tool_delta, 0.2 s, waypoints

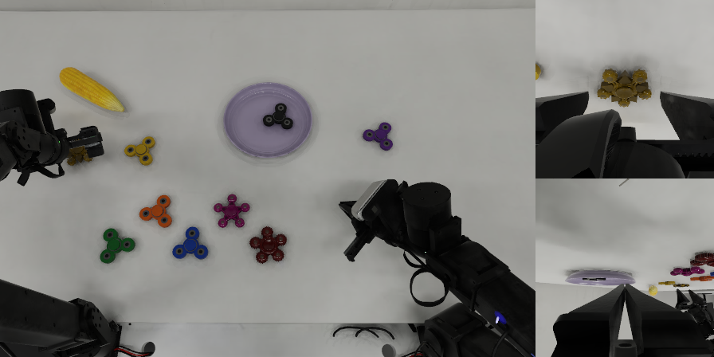R 138 640 226, -58 61 54, -68 0 -74, 0. L -418 665 360, -13 89 44, -96 0 -28, 81. Camera 700, -1 91 41, 100 1 0

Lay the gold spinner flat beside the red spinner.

R500500500499500500500 L506501522502502502501
